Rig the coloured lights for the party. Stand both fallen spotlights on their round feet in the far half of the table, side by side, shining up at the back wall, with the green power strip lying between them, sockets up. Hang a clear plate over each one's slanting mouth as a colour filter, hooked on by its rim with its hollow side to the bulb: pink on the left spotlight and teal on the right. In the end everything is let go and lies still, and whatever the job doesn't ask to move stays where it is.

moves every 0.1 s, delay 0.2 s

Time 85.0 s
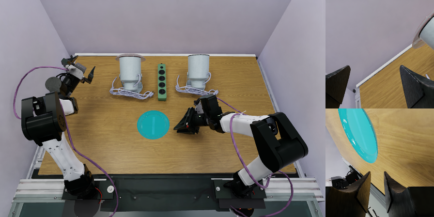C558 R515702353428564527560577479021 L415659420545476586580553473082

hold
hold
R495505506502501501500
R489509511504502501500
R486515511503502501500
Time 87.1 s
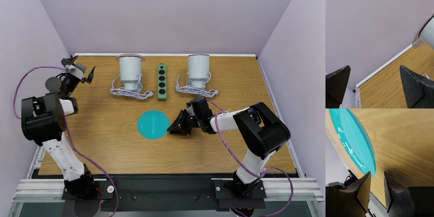C558 R507710355427563527559578478021 L415659420545476586580553473082

R492501505500500499500
R492501505
R494500504
R497501502
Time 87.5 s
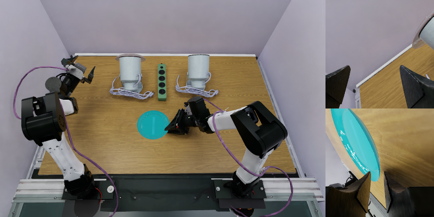C558 R505710356427563527559578478021 L415659420545476586580553473082

hold
hold
hold
R500501500500500499479
R500501500500500499479
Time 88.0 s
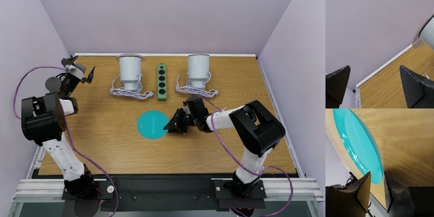C558 R504710357427563527559578479021 L415659420545476586580553473082

R500500500500500500487
R500498500
R499497500
R499497500
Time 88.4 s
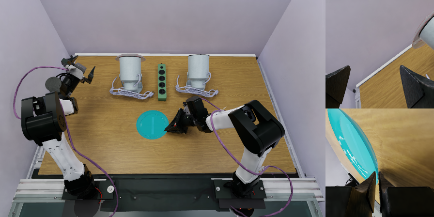C558 R504711357428564527560577478004 L415659420545476586580553473082

R504492496502497497496
R508487492503495494496
R512473494511492492496
R513460496519489492496
R514447506528487494496
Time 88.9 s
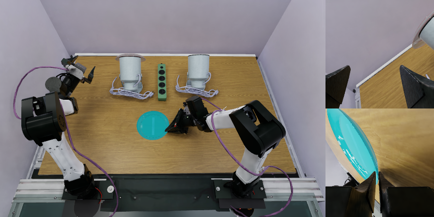C558 R505710356430566526563575478004 L415659420545476586580553473082

R514442513534486495496
R519441522538487496496
R523442527541488496496
R529437538545491496496
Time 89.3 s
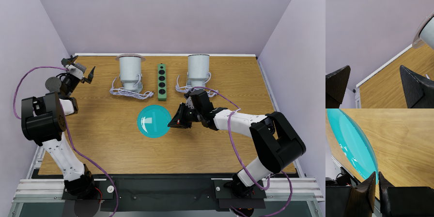C558 R507695357429562533567574504004 L415659420545476586580553473082

R531431545550493497496
R532427548552494497496
R533424548554494496496
R533421548554494495496
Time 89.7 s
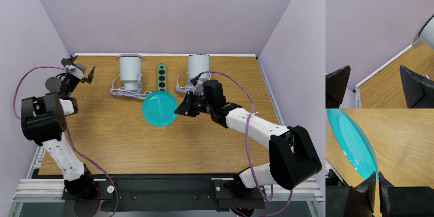C558 R515679367429549550569564535004 L415659420545476586580553473082

R534418547555495494496
R535417544556495491496
R537417541556496489496
R539418538555497487496
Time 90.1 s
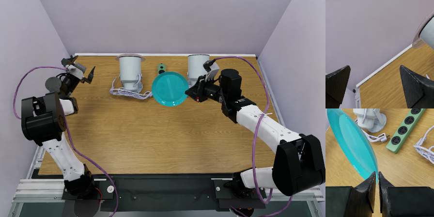C558 R526662381430528566571538559004 L415659420545476586580553473082

R540420537554497485496
R539429536551498483496
R538439536548498481496
R536452535543498480496
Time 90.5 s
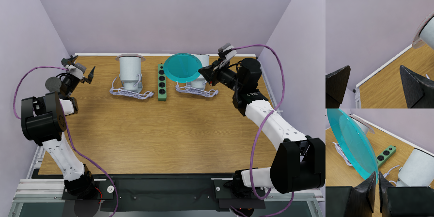C558 R539642394432504573573500568004 L415659420545476586580553473082

R535458534540498480496
R533465533536498480496
R531471533533497480496
R530483535526498483496
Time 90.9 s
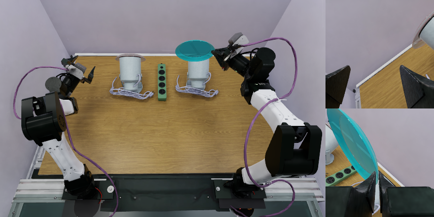C558 R551630406432490572570464562004 L415659420545476586580553473082

R531492538520499486496
R522497526513499491496
R514497513509500494496
R507493500507500496496
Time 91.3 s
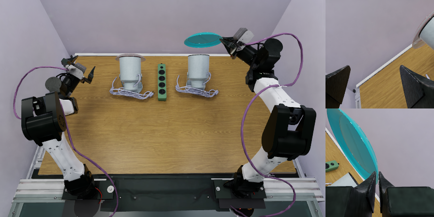C558 R559627418429486569562443553004 L415659420545476586580553473082

R504488496507500497496
R505489497506500498496
R505490497505500498496
R505491498504501498496
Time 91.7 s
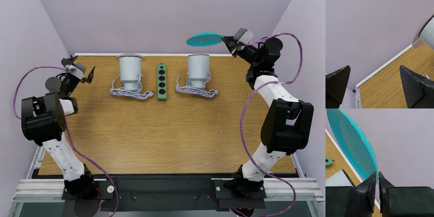C558 R561629421428486568560440552004 L415659420545476586580553473082

R505492498503501499496
R503493498
R502494498
R500495498
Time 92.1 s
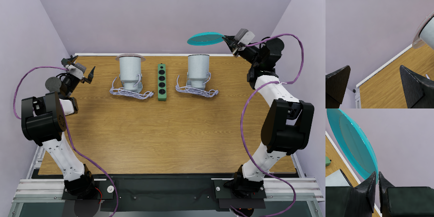C558 R562628421428486568559437550004 L415659420545476586580553473082

R500495498
R500496498
R499496498
R500497499
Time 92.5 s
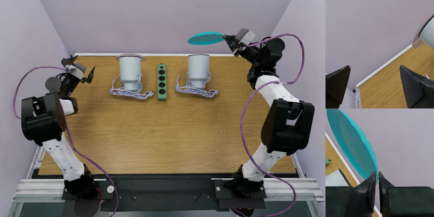C558 R562627421428485568559437550004 L415659420545476586580553473082

hold
hold
R500502501
R500502501
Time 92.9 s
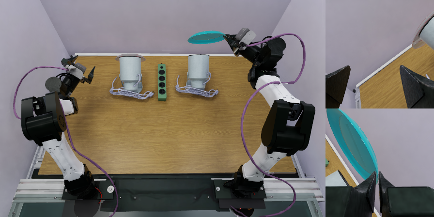C558 R562626420428484567559436549004 L415659420545476586580553473082

R500502501
R500502501
R500502501
R500502501
R500502501
R500502501
R501510510503501502496
R501517520506501504496
R501533530505501505496
R501551538500501506496
R501557538497502505496
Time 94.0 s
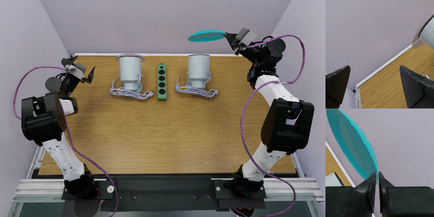C558 R562626422428481566559434546004 L415659420545476586580553473082

R499552534498502504496
R497544530500501503496
R497544529
R497546527
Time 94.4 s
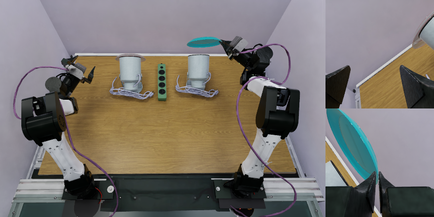C558 R564643432428481567561437547004 L415659420545476586580553473082

R496548524499501502496
R495542518498501502496
R494535513498501502496
R494528508
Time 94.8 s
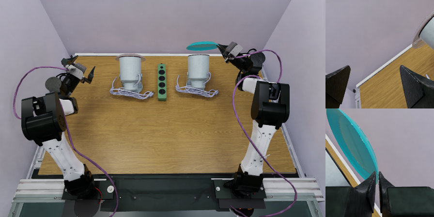C558 R565655440429480567562437547004 L415659420545476586580553473082

R493525506
R494529505
R494533505497501502496
R494529504497501502496
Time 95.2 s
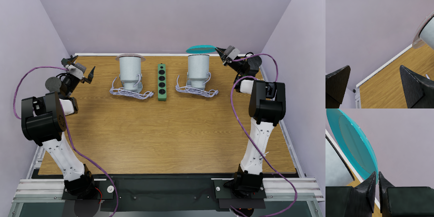C558 R566661441429480567562437547004 L415659420545476586580553473082

R493522503497501502496
R493516503497501502496
R493514502497501502496
R493515502497501502496
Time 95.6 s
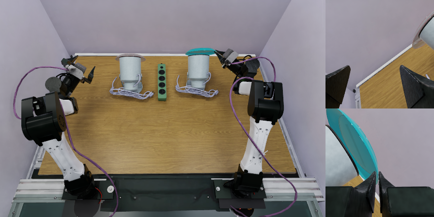C558 R566666442429481567562437547004 L415659420545476586580553473082

R493514502497501502496
R494515502497501502496
R496514501497501502496
R500510501497501501496
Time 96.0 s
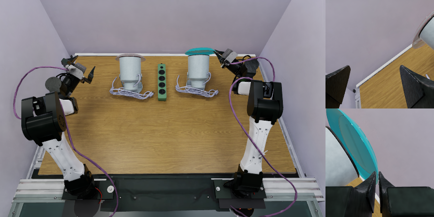C558 R564666442429480568562437547004 L415659420545476586580553473082

R502505500
R502502499
R501502498
R500502498
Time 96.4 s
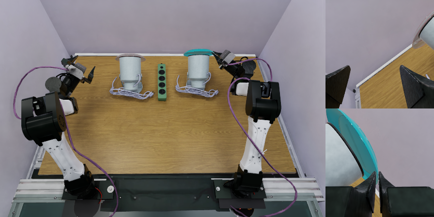C558 R564669443430480569563439547004 L415659420545476586580553473082

hold
R500498499
R500497500
R500497500
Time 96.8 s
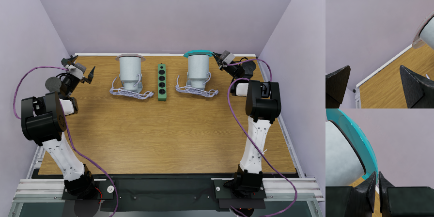C558 R564670443430481569563439548004 L415659420545476586580553473082

R499497499
R499497499
R499497500
R499498500
R499497499
R500497499
R500496499
R500496499
R500499499
R500501499
R500504499
R500507499
R500509499
R500510499
R500512499
R501514499500500500496
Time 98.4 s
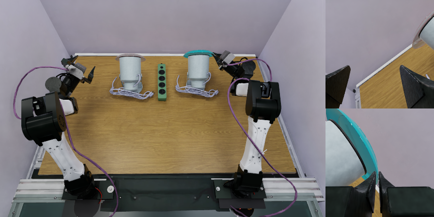C558 R564670443430481569564440548004 L415659420545476586580553473082

R500514499
R500515500
R501514500
R501513500
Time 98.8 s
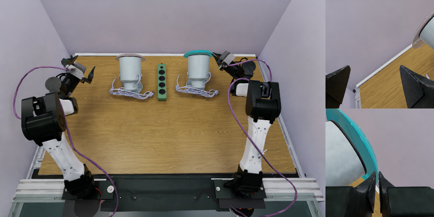C558 R564670442430481569563439548004 L415659420545476586580553473082

R501513500
R501513500
R501513500
R500509500
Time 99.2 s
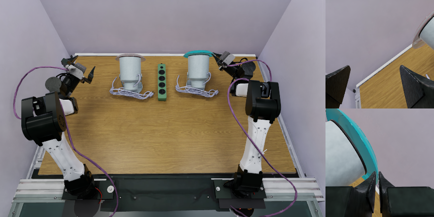C558 R564671442430481569563439547004 L415659420545476586580553473082

hold
hold
hold
R501499500500500500514
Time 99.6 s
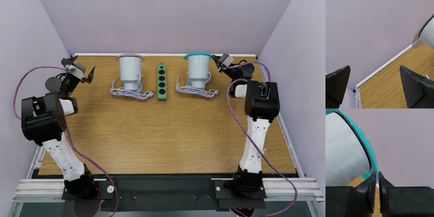C558 R564673442430481569564440548004 L415659420545476586580553473082

R501499500500500500512
R500500500500500500511
hold
hold
hold
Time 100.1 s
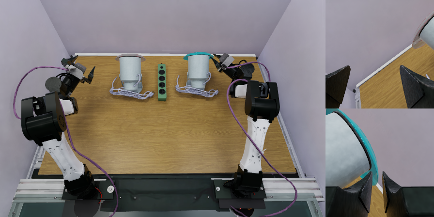C558 R564673442430481569564440548016 L415659420545476586580553473082

R502500499
R503500498
R503500498
R503500498
R503499499
R503498499
R503499499
R503499499
R503499499
R503498499
R503498500
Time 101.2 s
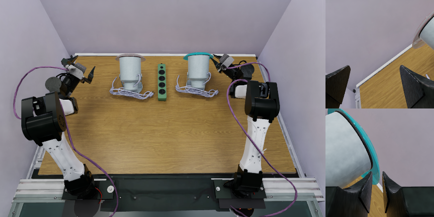C558 R564674442430481569563440548016 L415659420545476586580553473082

R501498500
R500497500
R499497500
R499498500
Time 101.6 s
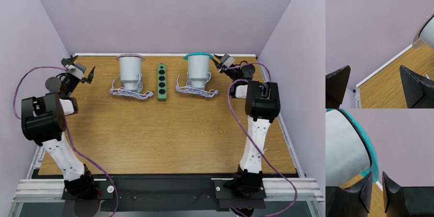C558 R564674442430481569564440548016 L415659420545476586580553473082

R499498500
R499498500
R499497500
R499498500
R499498500
R499498500
R499498500
R499498500
R500498500
R499498500
R500498500
R500498500
R501498498
R502497496
R504498494501499500508
R506497492501499500508
R510495489502499499506
R514494487
R519493484
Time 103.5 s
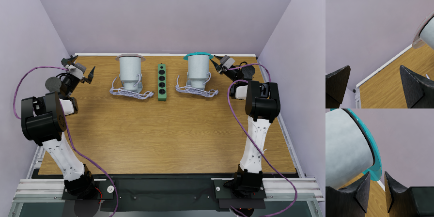C558 R564676440429482569563440549023 L415659420545476586580553473082

R522490482503500500500
R525486483503502500540
R526485484503503501540
R529479487503506502540
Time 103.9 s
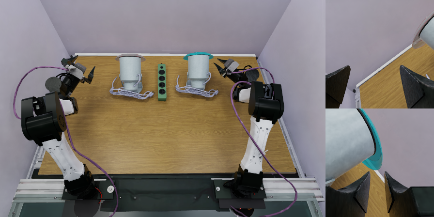C558 R570677436430483569564441550029 L415659420545476586580553473082

R530472490503509503521
R535464490503513505517
R539456490504517507507
R538451482504519508500
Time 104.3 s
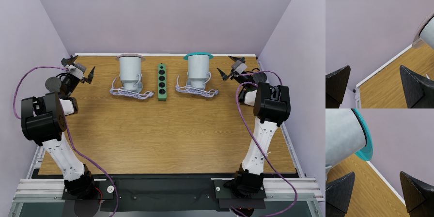C558 R577674432434481573567442546078 L415659420545476586580553473082

R536449474503520509500
R525462479502515507500
R518475490502510505500
R513492501501507503500
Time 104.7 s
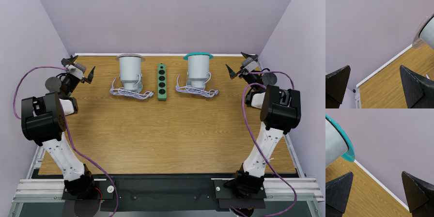C558 R586661425446476580576445535082 L415659420545476586580553473082

R511507504498505503500
R510508504497504503500
R509508504497504503500
R508509504497503502500
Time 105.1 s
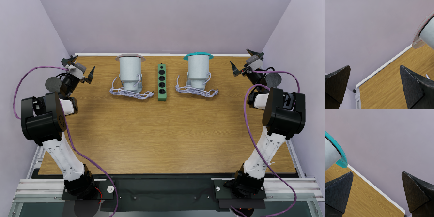C558 R587655423449472582578444529082 L415659420545476586580553473082

R506509503497503502500
R504509502497501501500
R502508502
R500507501
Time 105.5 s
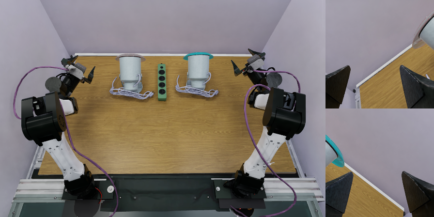C558 R589655423452472583580446527082 L415659420545476586580553473082

R499505501
R498501500
hold
R498499499
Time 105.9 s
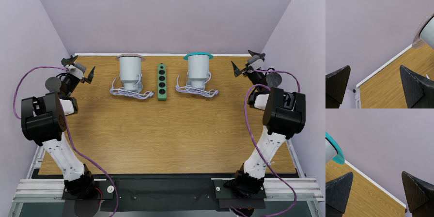C558 R590657424453474584580447528082 L415659420545476586580553473082

R498499499
R498499499
R498499499
R498499499
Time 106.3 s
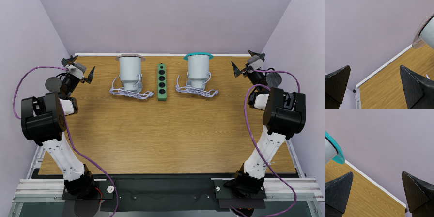C558 R590657424453474584580447528082 L415659420545476586580553473082

hold
hold
hold
hold
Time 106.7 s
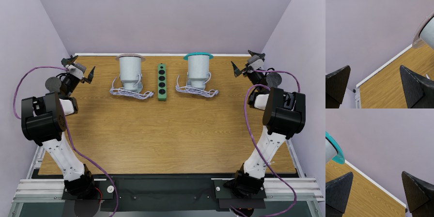C558 R590657424453474584580447528082 L415659420545476586580553473082

hold
hold
hold
hold
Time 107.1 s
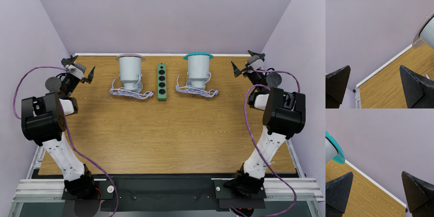C558 R590657424453474584580447528082 L415659420545476586580553473082

done
